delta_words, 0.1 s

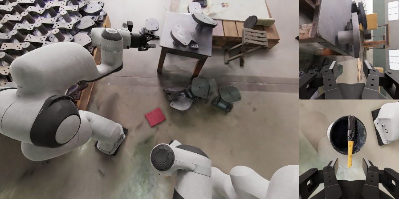R 107 682 -105, 23 95 -21, 70 -31 -65, 47. L 29 539 548, 91 34 25, 35 -94 0, 50. Camera 960, 0 94 34, 100 0 0

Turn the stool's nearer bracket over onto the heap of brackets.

R right 0 close 1 L right 33 up 7 away 43 tipnear 1 ccw 9 tipright 2
